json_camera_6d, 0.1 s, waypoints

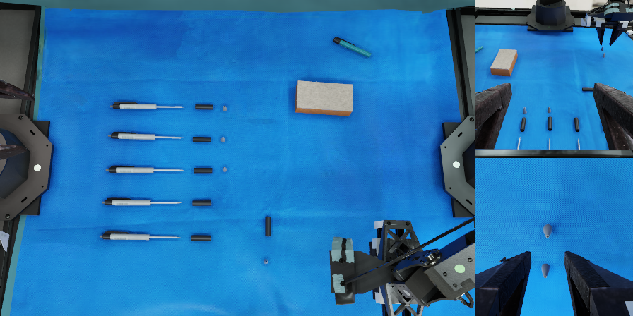R 233 189 692, -8 24 97, 1 -97 24, 26. L -269 -45 503, 100 4 6, -2 96 -27, 63. Camera 769, 1 -24 -97
{"right": {"position": [0.233, 0.189, 0.692], "rotation": [-0.997, -0.031, -0.073, 0.013, -0.971, 0.241], "gripper": 0.026}, "left": {"position": [-0.269, -0.045, 0.503], "rotation": [0.067, -0.272, -0.960, -0.018, 0.962, -0.274], "gripper": 0.063}}

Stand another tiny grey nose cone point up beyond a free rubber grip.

{"right": {"position": [0.233, 0.193, 0.706], "rotation": [-0.997, -0.032, -0.073, 0.013, -0.970, 0.241], "gripper": 0.027}, "left": {"position": [-0.269, -0.046, 0.503], "rotation": [0.069, -0.267, -0.961, -0.019, 0.963, -0.269], "gripper": 0.063}}
